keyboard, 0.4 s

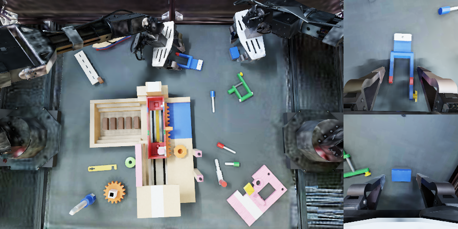R 223 648 300, 0 100 -1, -28 1 96, 60. L 31 684 281, 49 86 -11, -21 0 -98, 61. Camera 699, 0 99 12, 100 0 0

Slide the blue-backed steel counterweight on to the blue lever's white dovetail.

L> d1 r6 w1
